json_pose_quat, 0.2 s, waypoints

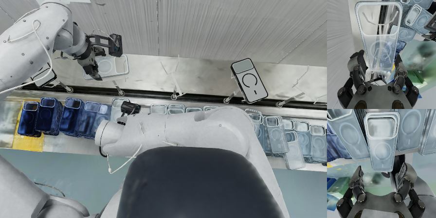R 258 160 211, 13 -2 -99, -18 -98 0, 101. L 477 282 358, 0 -14 -99, -98 -20 3, 80. Camera 179 25 1066, 23 2 -97, 8 -100 0
{"right": {"position": [0.258, 0.160, 0.211], "rotation": [0.004, 0.994, -0.088, 0.064], "gripper": 0.101}, "left": {"position": [0.477, 0.282, 0.358], "rotation": [0.054, 0.774, -0.629, 0.047], "gripper": 0.080}}

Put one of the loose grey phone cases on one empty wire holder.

{"right": {"position": [0.264, 0.156, 0.187], "rotation": [0.011, 0.995, -0.093, 0.042], "gripper": 0.100}, "left": {"position": [0.475, 0.284, 0.340], "rotation": [0.055, 0.774, -0.629, 0.046], "gripper": 0.070}}
